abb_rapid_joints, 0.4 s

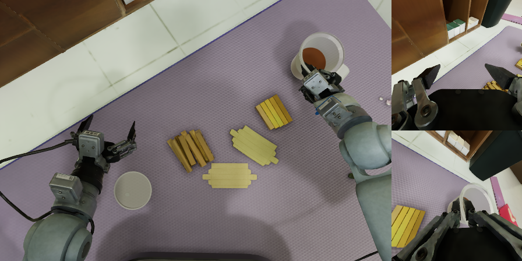R joints -57 56 9 79 -14 -14 -17, 579 -289 149, 76 16 -63, 58 -60 55, 9. L joints 92 -70 -25 -115 -17 29 -5, 422 208 230, 80 -12 -58, -15 -99 0, 101. Camera 346 11 879, 7 0 -100, 0 -100 0
T_ROB_R: MoveAbsJ [-57.5,56.3,9.3,78.7,-13.5,-13.8,-17.2], vmax, fine, tool0;
T_ROB_R: g_MoveTo 9.1;
T_ROB_L: MoveAbsJ [91.6,-70.4,-25.4,-115.3,-17.0,28.8,-5.0], vmax, fine, tool0;
T_ROB_L: g_MoveTo 101.4;

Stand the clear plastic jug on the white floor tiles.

T_ROB_R: MoveAbsJ [-51.4,59.2,5.1,74.4,-15.9,-12.2,-19.8], vmax, fine, tool0;
T_ROB_R: g_MoveTo 0.0;
